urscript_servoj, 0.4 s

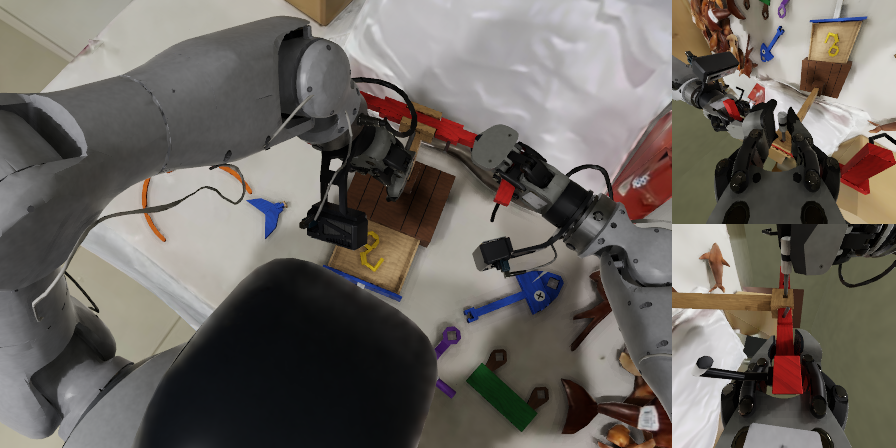R joints 19 -51 -36 -81 -80 30 -47, 484 -11 309, 8 100 1, -6 -1 100, 24. L joints 101 87 -104 -110 59 1 43, 389 58 312, 11 -49 -87, -14 85 -50, 12. Camera 122 -30 1221, 19 12 -97, 54 -84 0
servoj([0.3279, -0.8929, -0.6328, -1.4222, -1.3980, 0.5190, -0.8161]) # right
rq_move(205) # right
servoj([1.7575, 1.5124, -1.8168, -1.9128, 1.0361, 0.0211, 0.7469]) # left
rq_move(231) # left

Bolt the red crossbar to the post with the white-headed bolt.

servoj([0.3281, -0.8929, -0.6328, -1.4214, -1.3980, 0.5179, -0.8162]) # right
rq_move(255) # right
servoj([1.8068, 1.5147, -1.8059, -1.8400, 1.0484, 0.0212, 0.7719]) # left
rq_move(255) # left
